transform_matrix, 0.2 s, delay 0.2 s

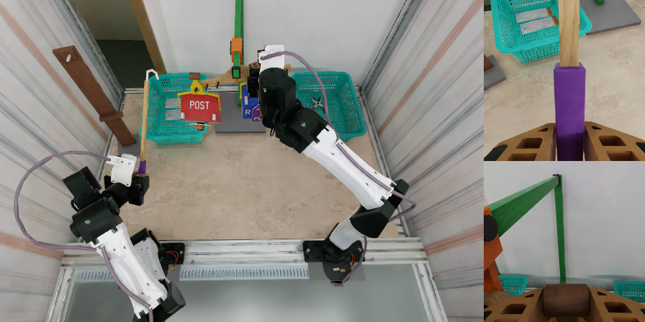R 378 -61 476, 99 7 -8, 7 -100 -1, 28. L 167 292 269, 78 -21 -59, -27 -96 0, 16. Camera -172 -3 950, 49 0 -87, -1 -100 -1
right matrix: 0.079 0.069 0.994 0.378 -0.001 -0.998 0.070 -0.061 0.997 -0.007 -0.079 0.476; gripper: 0.028
left matrix: 0.572 -0.266 0.776 0.167 -0.160 -0.964 -0.212 0.292 0.804 -0.003 -0.594 0.269; gripper: 0.016

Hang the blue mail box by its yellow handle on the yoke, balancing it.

right matrix: 0.116 0.074 0.990 0.375 0.031 -0.997 0.071 -0.059 0.993 0.023 -0.118 0.461; gripper: 0.012
left matrix: 0.572 -0.266 0.776 0.167 -0.161 -0.964 -0.211 0.292 0.804 -0.004 -0.594 0.269; gripper: 0.000
